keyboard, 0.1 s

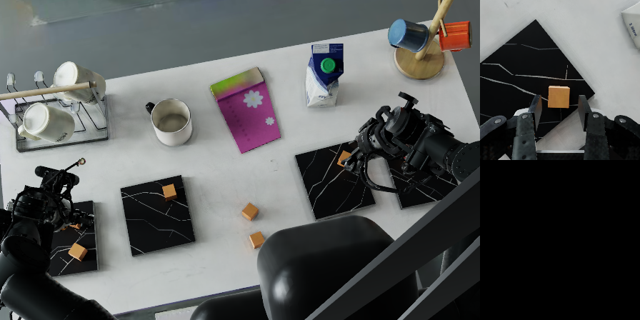R 261 1385 573, -26 95 17, 40 -6 91, 46. L -377 1389 424, 7 96 28, 96 1 -27, 46. Camera 1452, 0 93 37, 100 0 0

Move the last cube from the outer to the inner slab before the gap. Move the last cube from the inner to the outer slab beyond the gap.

R> d14 r3 w2 L> d14 r4 w5 q2
